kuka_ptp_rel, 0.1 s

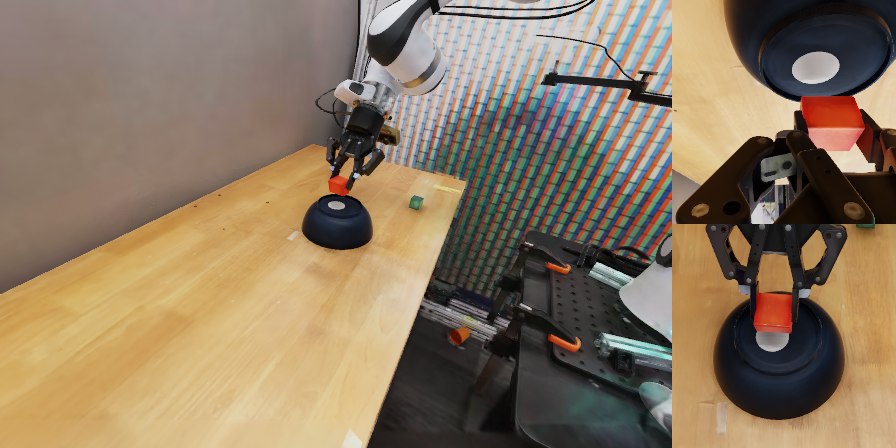R joints -36 38 34 -109 24 133 -116, 616 61 121, 0 60 -80, -100 1 1, 39. Camera 305 633 406, 41 -75 -52, -85 -52 9

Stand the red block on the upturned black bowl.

GRIP(0.0)
